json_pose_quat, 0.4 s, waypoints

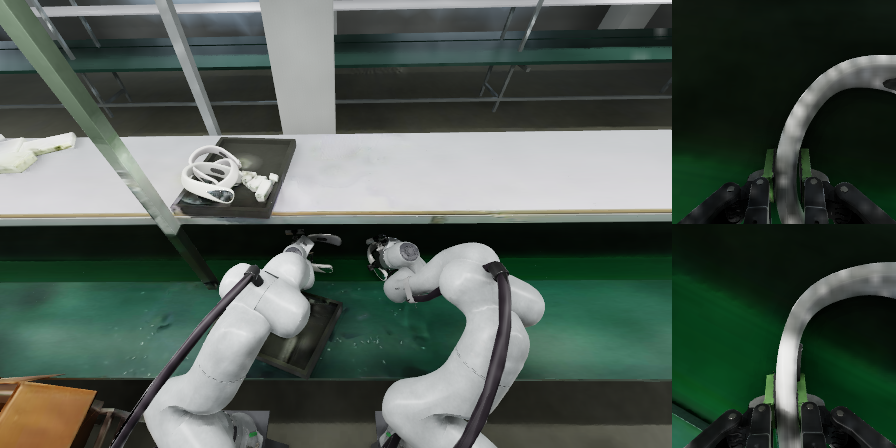R 639 -221 21, 42 24 -88, 49 -87 0, 19. L 705 140 16, 60 10 -79, 16 -99 0, 23. Camera -46 -66 1078, 66 2 -75, 1 -100 -2
{"right": {"position": [0.639, -0.221, 0.021], "rotation": [0.065, -0.937, -0.244, -0.241], "gripper": 0.019}, "left": {"position": [0.705, 0.140, 0.016], "rotation": [0.025, -0.944, -0.076, -0.321], "gripper": 0.023}}

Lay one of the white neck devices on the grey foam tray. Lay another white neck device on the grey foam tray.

{"right": {"position": [0.638, -0.219, 0.030], "rotation": [0.066, -0.936, -0.248, -0.243], "gripper": 0.000}, "left": {"position": [0.705, 0.141, 0.026], "rotation": [0.023, -0.944, -0.073, -0.322], "gripper": 0.000}}
